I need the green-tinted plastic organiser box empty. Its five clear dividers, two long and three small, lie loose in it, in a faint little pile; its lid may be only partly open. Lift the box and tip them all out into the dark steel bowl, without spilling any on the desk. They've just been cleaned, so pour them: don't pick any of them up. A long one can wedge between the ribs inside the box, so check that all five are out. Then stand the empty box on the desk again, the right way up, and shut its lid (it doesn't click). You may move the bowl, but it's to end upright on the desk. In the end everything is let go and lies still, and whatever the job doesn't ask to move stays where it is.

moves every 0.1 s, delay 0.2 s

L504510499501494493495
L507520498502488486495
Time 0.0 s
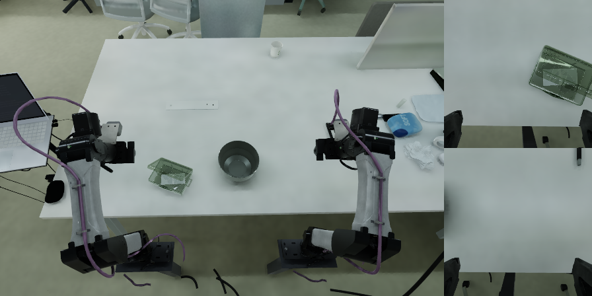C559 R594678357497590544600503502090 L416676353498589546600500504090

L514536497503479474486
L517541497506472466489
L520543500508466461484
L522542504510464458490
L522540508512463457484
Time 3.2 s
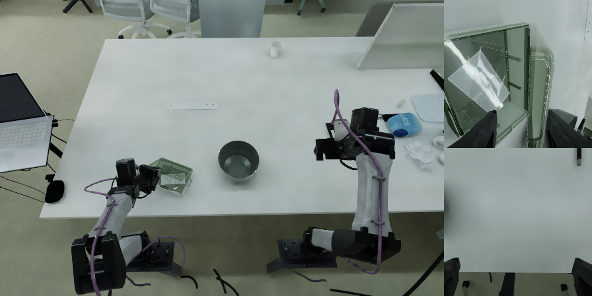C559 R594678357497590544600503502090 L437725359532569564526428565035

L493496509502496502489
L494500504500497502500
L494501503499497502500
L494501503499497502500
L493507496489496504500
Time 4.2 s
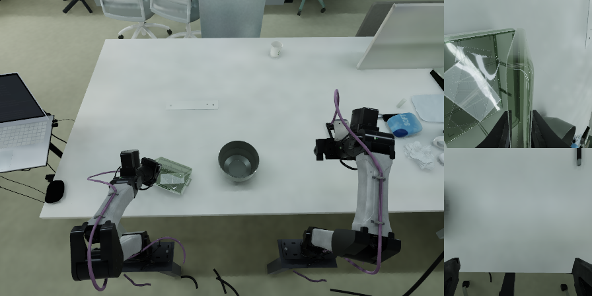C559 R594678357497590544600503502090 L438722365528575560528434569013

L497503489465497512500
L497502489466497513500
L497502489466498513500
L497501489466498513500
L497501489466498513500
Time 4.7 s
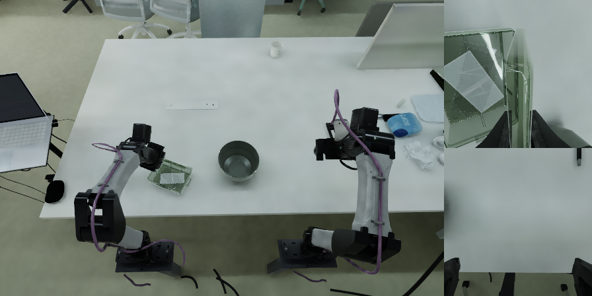C559 R594678357497590544600503502090 L440718372517592535534461586013

L498500489466498513500
L498500491468499512500
L498499492470499511500
L500500502479499508500
L502502511487500506500
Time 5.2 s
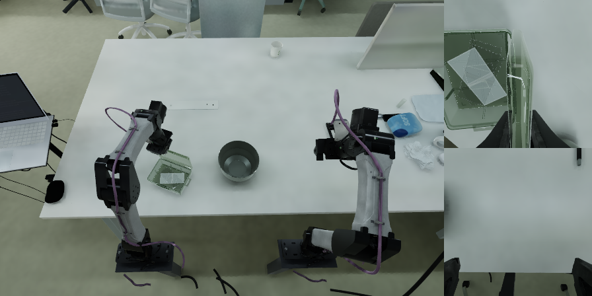C559 R594678357497590544600503502090 L443717380505600506537493593012

L500502503491500504529
L499501495492500503529
L497500485492499502516
L498500484492499502500
L498502485492499501500
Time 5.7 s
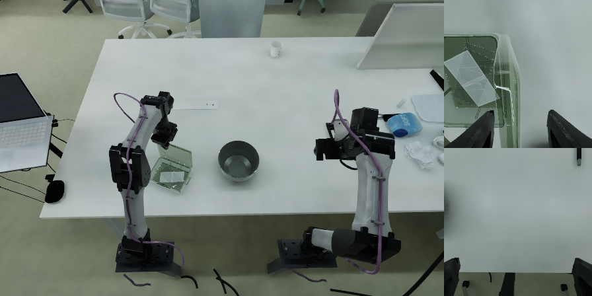C559 R594678357497590544600503502090 L444717388500600498538502593040

L498502486493500501500
L499495489497500500500
L500488493501500499500
L499479493505500497500
L499470491509500496500
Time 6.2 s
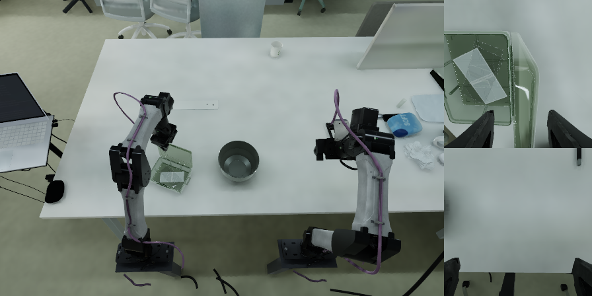C559 R594678357497590544600503502090 L444717386499600494537506593040

L494469478509500495500
L492472470508500495500
L490487459505500495500
L489500454502501496500
L491513451501501496500
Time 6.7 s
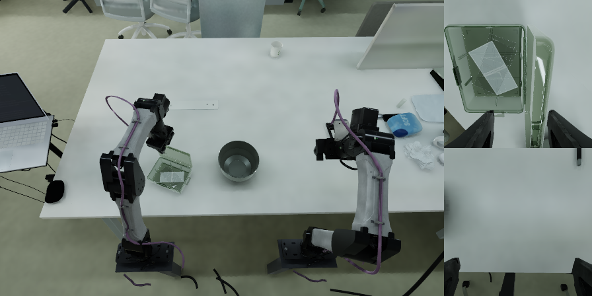C559 R594678357497590544600503502090 L442710377500600498537501593040

L495517454501501497500
L497516463503501497500
L498513472504501497500
L500506487505501496500
L501501498505501496500
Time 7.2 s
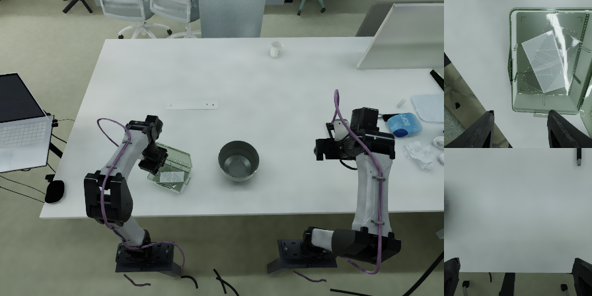C559 R594678357497590544600503502090 L438716355501600492536507593040

L501498504505501497500
L501498503504501497500
L501498502504501497500
L501498501503501497500
L500498500503501498500
